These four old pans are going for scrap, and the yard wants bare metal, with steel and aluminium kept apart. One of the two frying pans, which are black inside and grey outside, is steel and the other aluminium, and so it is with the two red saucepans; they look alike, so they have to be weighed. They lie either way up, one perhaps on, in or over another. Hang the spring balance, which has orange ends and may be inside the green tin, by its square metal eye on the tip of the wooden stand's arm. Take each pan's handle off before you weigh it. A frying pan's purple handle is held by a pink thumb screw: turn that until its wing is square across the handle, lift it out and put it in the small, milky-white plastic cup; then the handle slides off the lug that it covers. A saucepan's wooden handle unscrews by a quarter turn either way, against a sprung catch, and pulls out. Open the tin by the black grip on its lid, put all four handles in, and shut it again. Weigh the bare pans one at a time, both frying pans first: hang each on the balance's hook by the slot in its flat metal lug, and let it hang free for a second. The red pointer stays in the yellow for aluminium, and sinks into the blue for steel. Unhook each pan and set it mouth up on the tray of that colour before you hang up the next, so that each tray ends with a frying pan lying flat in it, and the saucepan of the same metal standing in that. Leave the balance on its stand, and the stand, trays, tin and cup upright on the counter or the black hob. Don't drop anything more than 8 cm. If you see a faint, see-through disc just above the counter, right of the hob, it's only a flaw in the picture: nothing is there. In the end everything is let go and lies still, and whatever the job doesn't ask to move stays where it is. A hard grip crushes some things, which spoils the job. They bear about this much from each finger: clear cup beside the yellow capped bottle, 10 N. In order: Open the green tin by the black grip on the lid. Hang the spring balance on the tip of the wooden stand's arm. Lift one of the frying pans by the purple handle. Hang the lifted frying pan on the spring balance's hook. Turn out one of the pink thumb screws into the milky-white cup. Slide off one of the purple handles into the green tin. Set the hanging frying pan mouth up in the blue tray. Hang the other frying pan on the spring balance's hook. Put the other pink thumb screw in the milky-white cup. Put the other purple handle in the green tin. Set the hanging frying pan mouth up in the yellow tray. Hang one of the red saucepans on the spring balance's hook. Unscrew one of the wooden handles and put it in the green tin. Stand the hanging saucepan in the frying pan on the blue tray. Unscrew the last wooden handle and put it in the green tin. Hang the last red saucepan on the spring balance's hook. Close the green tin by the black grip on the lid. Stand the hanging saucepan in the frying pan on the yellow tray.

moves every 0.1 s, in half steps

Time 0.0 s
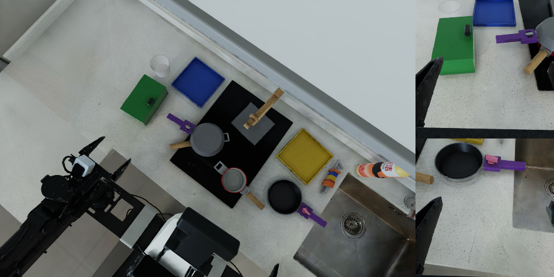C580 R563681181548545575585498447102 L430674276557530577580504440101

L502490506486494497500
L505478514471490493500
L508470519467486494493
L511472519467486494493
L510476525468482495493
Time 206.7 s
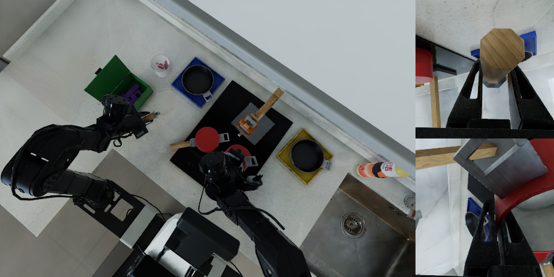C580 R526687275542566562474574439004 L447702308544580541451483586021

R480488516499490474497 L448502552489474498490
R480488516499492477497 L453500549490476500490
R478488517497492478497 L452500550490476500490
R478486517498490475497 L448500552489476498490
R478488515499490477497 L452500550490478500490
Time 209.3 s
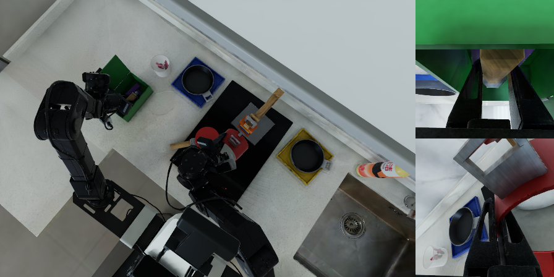C580 R514678286559536572538567436004 L424716329530587539422499562021

hold
hold
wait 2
L500500500500500500514
L500500500500500500510
L500500500500500500507
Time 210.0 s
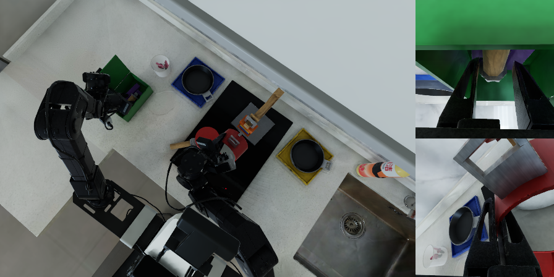C580 R514678286559536572538566436004 L424716329531587539422499563030

hold
hold
hold
L498476501
L500452500
L500434507
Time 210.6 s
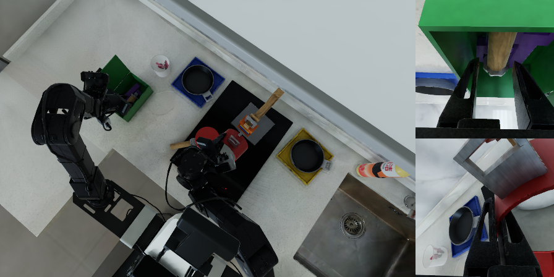C580 R514678286559536572538566436004 L424712328530588537422501562030

L501430512
L500434507
L500434507
L500456507
L500480507
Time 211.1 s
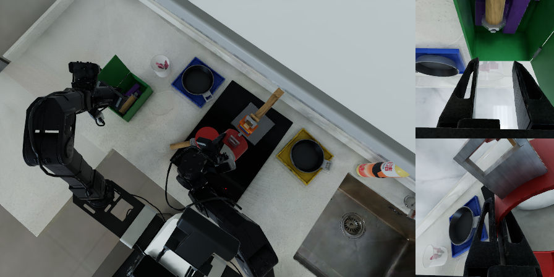C580 R514678286559536572538566436004 L424699329530587539422499562030

L499494503
hold
hold
hold
hold
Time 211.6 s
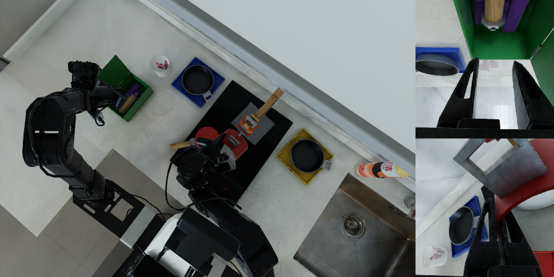C580 R514678286559536572538566436004 L424699329530587539422499562030

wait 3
R506496508503500501497
R511494517506500501497
R516500520
R522506521
R523510520
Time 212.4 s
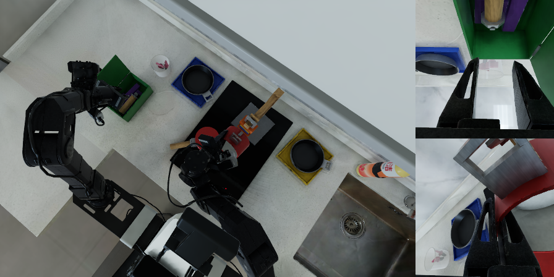C580 R516678289559534573539568437004 L424699329530587539422499562030

R522510519
R522510519
R521510520
R520512518
R517516515
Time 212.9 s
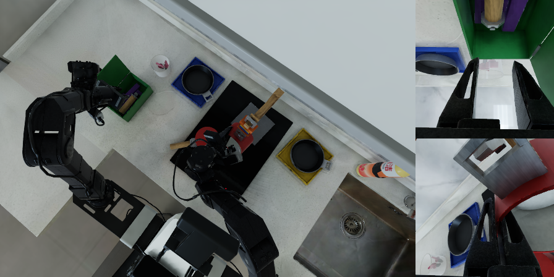C580 R519682292559535573539567437004 L424699329530587539422499562030

R512516511
R509514506
R506512506
R505514504
R505518504
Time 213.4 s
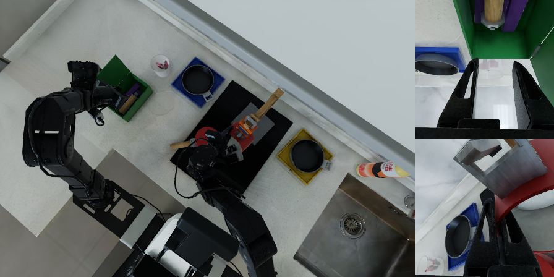C580 R520685293559534573538568437004 L424699329530587539422499562030

R504520502
R506514501
R506508501
R504504502
R505504504
R504506502
R506506501
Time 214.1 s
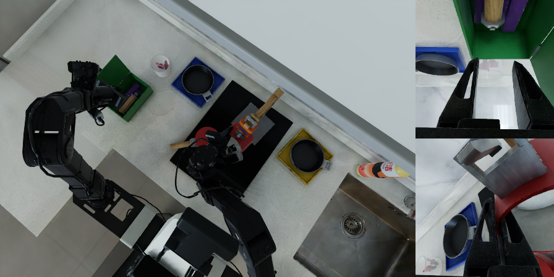C580 R520686293559534573538568438004 L424699329530587539422499562030

R506504501
hold
hold
hold
hold
R500500500500500500537
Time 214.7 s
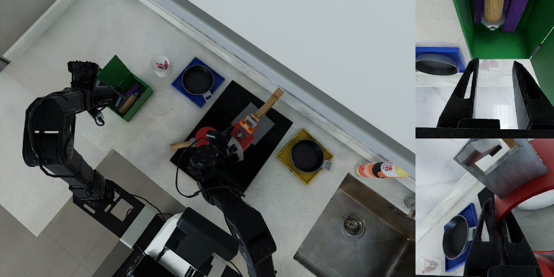C580 R521687294559534573538568437009 L424699329530587539422499562030

R500500500500500500537
R500500500500500500526
R500500500500500500507
hold
hold
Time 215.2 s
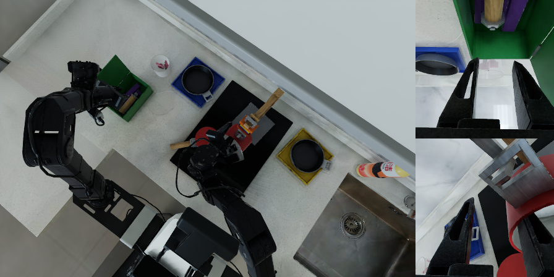C580 R521687294559534573538568438039 L424699329530587539422499562030

hold
R489496488
R483492478
R479490476
R482494483
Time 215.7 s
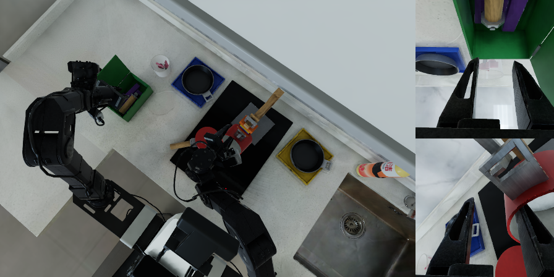C580 R519685291559534573538569438039 L424699329530587539422499562030

R487496487
R487496487
R485494486
R485494486
R485494486
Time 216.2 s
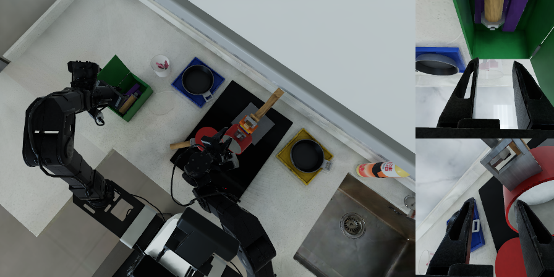C580 R517684288559534573538569438039 L424699329530587539422499562030

R485496486
R488496489
R494498494
R496500498
R496500498
R496502498
R496502498
R496500498
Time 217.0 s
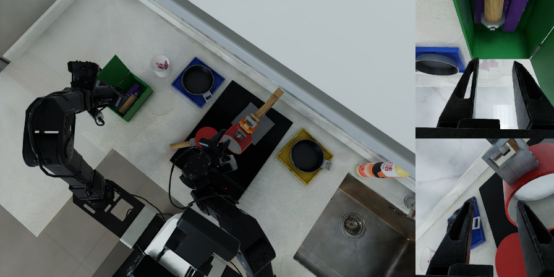C580 R515683287559534573538569438039 L424699329530587539422499562030

hold
hold
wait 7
R501482477494492499500 L510500490500510507500
R502464453487484499500 L521500481501520512500
R503448445488482501500 L529500478501522512500
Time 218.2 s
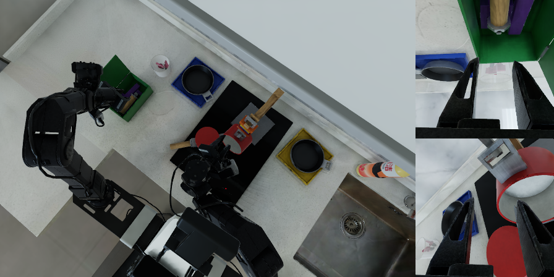C580 R515680281555538575543564436039 L426699327529589536427496569030

R517456443488482503500 L529498478503524512500
R529476439486480505500 L530500477503526512500
R535484440485482503500 L528500477501522512500
R542490440483484504500 L526500475501522512500
R547500441482484505500 L529500475502524511500
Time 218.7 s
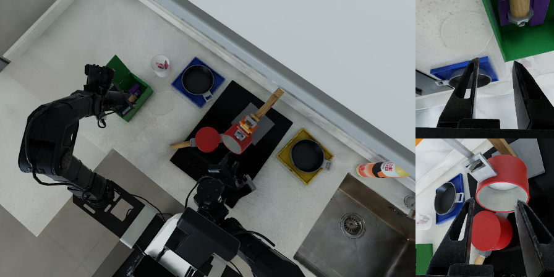C580 R521675266540549577551558436039 L433699323526591533444486582030

R553504442485486506500 L529500475502524511500
R556504443486490507500 L526502475502524511500
R556506443484492508500 L526500475503524512500
R554506444484492508500 L526500475503524512500
R553504442487494509500 L529500475502524511500
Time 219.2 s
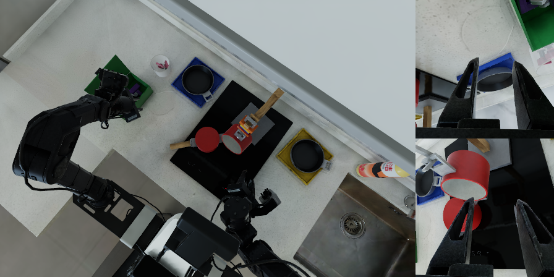C580 R533677252528562573555552435039 L439699318523592531464479591030

R553502440487496509500 L526502475502524511500
R552500441488496508500 L526502475504524509500
R550498442490498507500 L526500475504524509500
R549498438490498507500 L528500477505526511500
R548498439490498507500 L528500477505524511500
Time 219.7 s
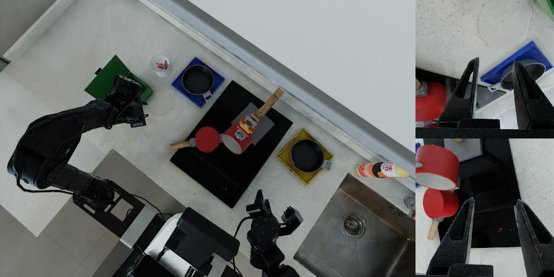C580 R542678239521570568555549432039 L445699313521593530484473595030

R548496439493498504500 L526500475504524509500
R547496437493500504500 L526502475504526509500
R546496435494500506500 L526502475504524509500
R544494436496500505500 L526500475505524511500
R546494435496502505500 L526500475507526510500
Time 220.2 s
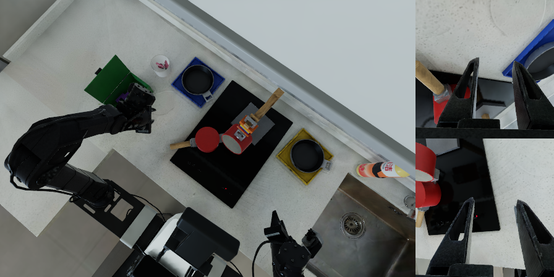C580 R553677222514576564555548431039 L452699307519594530510468594030

R544494436 L528500477507524507500
R530496463 L531500474510528510500
R514498485 L537500470513534513500
L542500466515536512500
L541502465515536512500
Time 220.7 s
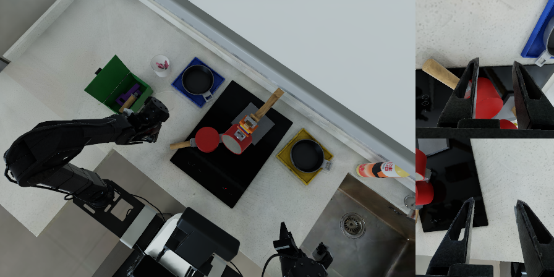C580 R558676216515576563553547430039 L460698301518591536537459583030

L541502465513536513500
L542502466513536513500
L544502468513536513505
L544500468515534512505
L545500470515534512500
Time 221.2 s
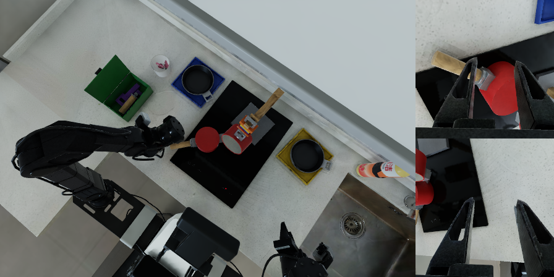C580 R558676216515576563553548430039 L470699294519589542566457562034

L547498470514536510500
L546498471515534512500
L546498471515534512500
L549498472515534512500
L550498474517534510500
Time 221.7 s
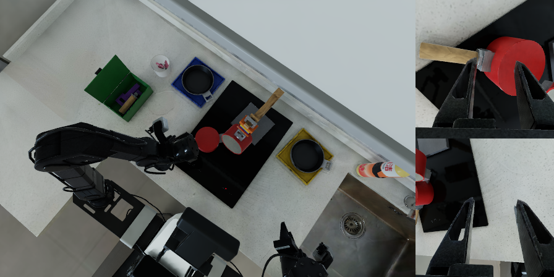C580 R558676216515576563553548430039 L480698287523585548585459532034

L550498474517534510500
L547498473515532512500
L547498473515532512500
L548496475515534512500
L549496476517534510500
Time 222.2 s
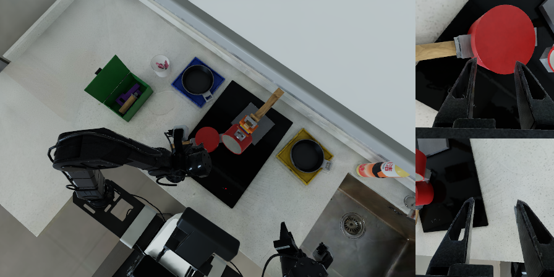C580 R558676216515576563553548430039 L490698282527581552594467502034

L550496478517532510500
L549498476517532510500
L552498477517532510500
L550496478517530510500
L551496480517530510500
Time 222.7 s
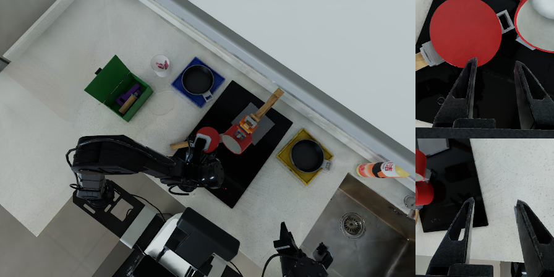C580 R558676216515576563553548430039 L503697276535576555592482466034

L553496481517532510500
L553496481517530510500
L554494483518530509505
L555494485518530509505
L551494487518526509500
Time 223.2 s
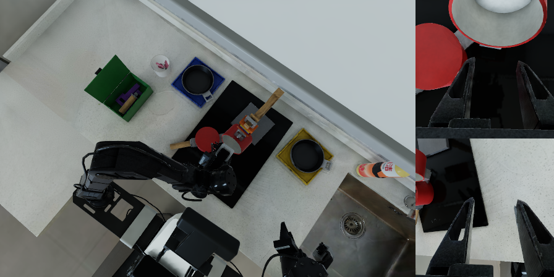C580 R558676216515576563553548430039 L516697273542571556580500440038

L545496491514522507500
L538496491511518505500
L521496495506510501500
L518496495506508501500
L519496497508508504500
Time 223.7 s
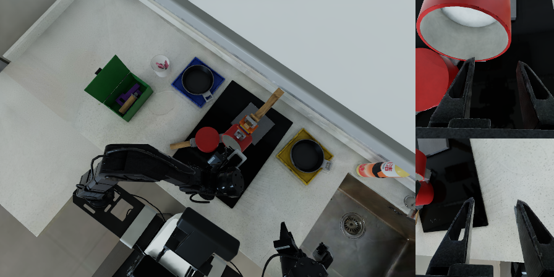C580 R558676216515576563553548430039 L523696272546569556571509430039

L521498495507508503500
L517498496507508503500
L517498496507506503500
L517496496507506503500
L515496494506508501500
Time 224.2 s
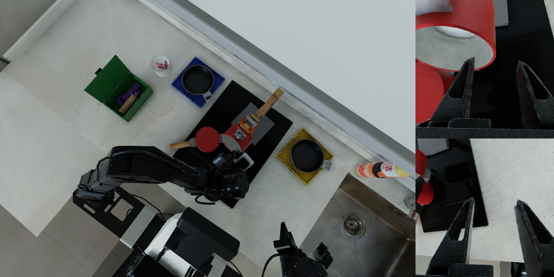C580 R558676216515576563553548430039 L527696271548567557566516426039

L509496496
L503498498
hold
hold
L507510510500498500500
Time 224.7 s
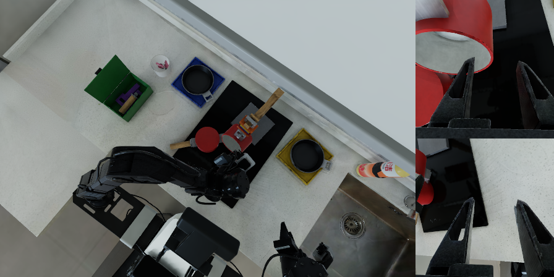C580 R558676216515576563553548430039 L528696271548566557565516426039

L513518520
L513520523502496499500
L511516519502496499487
L509512513500498500487
L509510513500500500493
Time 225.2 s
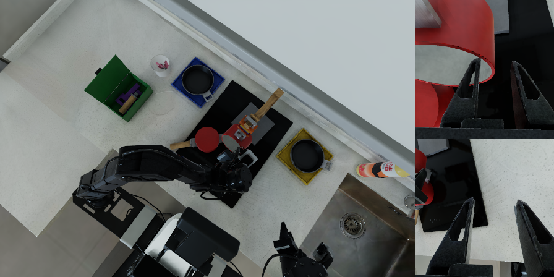C580 R558676216515576563553548430039 L530700275547566558566517427027

L508510512
L510510510
L508510509
L506506508
L504504507
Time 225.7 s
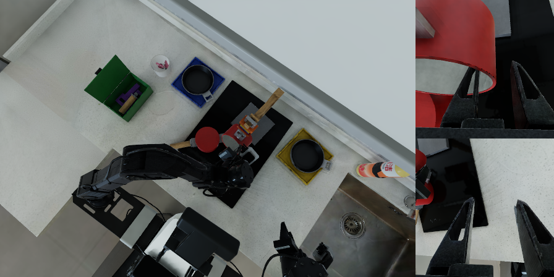C580 R558676216515576563553548430039 L531702277547566558566517427027

L503502505499500498474
L504500502499500498474
L501500502502498499488
hold
hold
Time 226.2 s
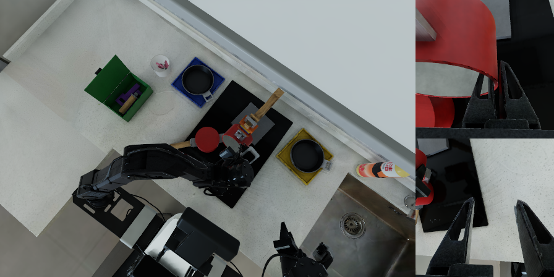C580 R558676216515576563553548430039 L532702277548566558566517427005

hold
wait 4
L499488498
L499478498
L501470497501502497497
L502464499
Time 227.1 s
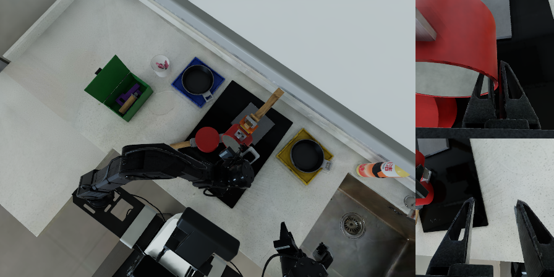C580 R558676216515576563553548430039 L532701277547566558566518427005

L501464497
L499466498503502498497
L502464499
L502460499
L503470501
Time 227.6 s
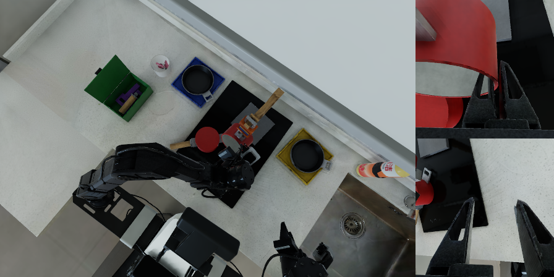C580 R558676216515576563553548430039 L531695276548566558564519426005

L506478501500500493497
L504484502501500494497
L502486503
L502486503
L502486503
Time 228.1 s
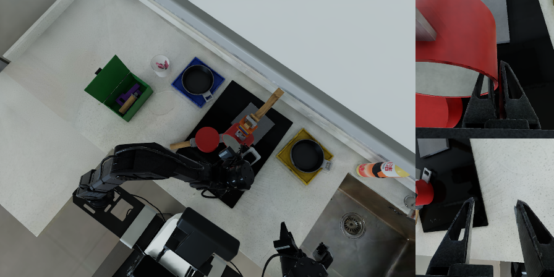C580 R558676216515576563553548430039 L531694276549565558564518426005

L502488503
L501492502
L503496501
hold
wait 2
L498494497
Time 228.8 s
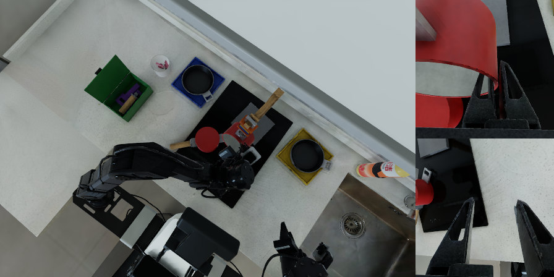C580 R558676216515576563553548430039 L531692276549564558565517426005

L494488494499502498497
L489484491
L485484488
L482488483
L482490483
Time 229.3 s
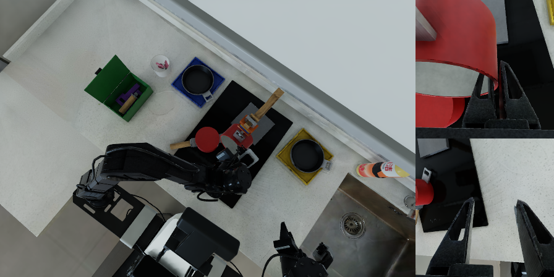C580 R558676216515576563553548430039 L529688274551564558564516425005

L484494487
L485498488
L485500488
L485502488
L486500490
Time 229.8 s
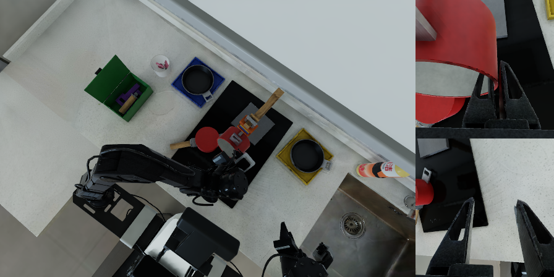C580 R558676216515576563553548430039 L526687271551564558564516425005

L486500490
L490502492
L493504497
L494504499
L497504499
L497504499
L497504499
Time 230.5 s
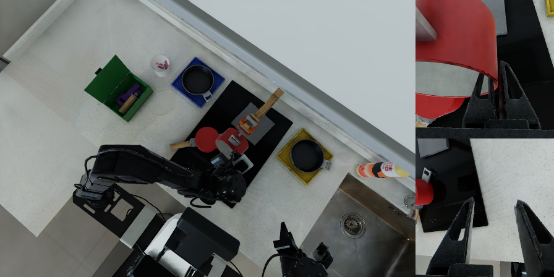C580 R558676216515576563553548430039 L525687270551564558564516425005

L497504499
hold
hold
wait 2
L476506500502508506497
L454510500505516514497
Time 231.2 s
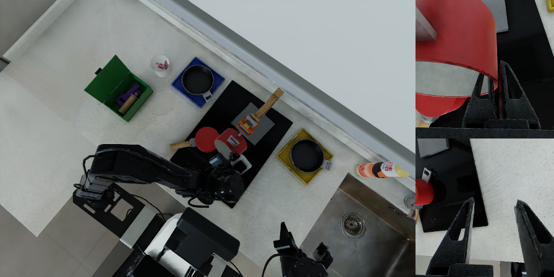C580 R558676216515576563553548430039 L522688270551565556561519423005

L445512518505522521497
L450514536504526524497
L453512551506526523497
L454512553507526524497
L459512554505526525497
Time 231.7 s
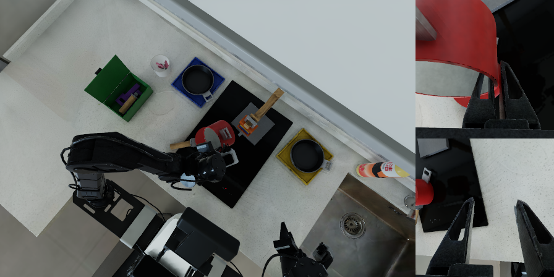C580 R558676216515576563553548430039 L511691278549574547532534412005

L462512555505524525497
L465510555507524524497
L467510554504526524497
L469508555504526524497
L473504560506524523497
